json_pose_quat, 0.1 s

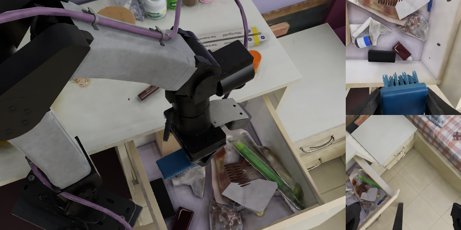R 283 -275 315, 48 0 -88, -1 -100 -1, 90. L 164 72 45, -9 -18 -98, -60 -77 20, 41. Camera -116 5 716, 44 18 -88, 40 -92 1
{"right": {"position": [0.283, -0.275, 0.315], "rotation": [0.004, -0.969, 0.008, -0.247], "gripper": 0.090}, "left": {"position": [0.164, 0.072, 0.045], "rotation": [0.101, 0.941, -0.323, -0.015], "gripper": 0.041}}

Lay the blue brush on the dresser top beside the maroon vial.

{"right": {"position": [0.283, -0.274, 0.315], "rotation": [0.005, -0.969, 0.008, -0.247]}, "left": {"position": [0.160, 0.105, 0.044], "rotation": [0.091, 0.929, -0.356, -0.036], "gripper": 0.036}}
